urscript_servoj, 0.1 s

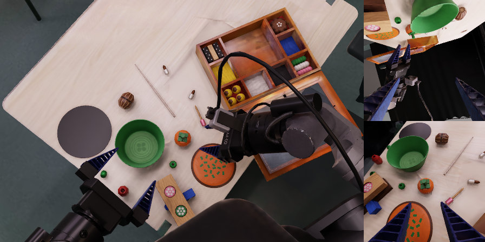R joints 12 -39 4 -117 -66 53 -127, 315 -198 59, 49 56 -67, 68 -72 -11, 55. L joints 4 1 -1 -121 62 75 -9, 322 -14 172, 39 -83 -41, 92 29 28, 103. Camera 136 -16 1105, 23 -14 -96, -54 -84 0
servoj([0.2014, -0.6767, 0.0659, -2.0402, -1.1434, 0.9284, -2.2153]) # right
rq_move(119) # right
servoj([0.0732, 0.0245, -0.0239, -2.1162, 1.0868, 1.3107, -0.1486]) # left
rq_move(0) # left

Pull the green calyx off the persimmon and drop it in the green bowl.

servoj([0.0831, -0.6426, 0.1804, -1.9786, -0.9935, 0.9342, -2.2476]) # right
rq_move(118) # right
servoj([0.0596, 0.0255, -0.0629, -2.0851, 1.1312, 1.3067, -0.3220]) # left
